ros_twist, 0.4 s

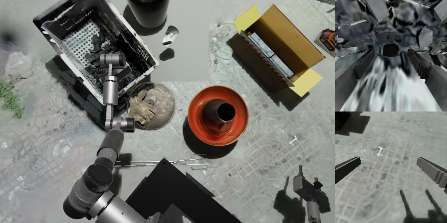R 646 -388 195, 72 1 -69, 0 -100 -1, 92. L 406 686 122, -2 -8 -100, 98 -19 0, 56. Base. Camera 338 304 1238, 9 7 -99, 63 -77 0

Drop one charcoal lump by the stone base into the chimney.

right_twist: {linear: {x: 0.000, y: 0.000, z: 0.000}, angular: {x: 0.00, y: 0.00, z: 0.00}}
right_gripper: {position: 0.092}
left_twist: {linear: {x: -0.003, y: -0.009, z: -0.071}, angular: {x: -0.01, y: 0.00, z: 0.00}}
left_gripper: {position: 0.055}
cmd_vel: {linear: {x: 0.000, y: 0.000}, angular: {z: 0.000}}
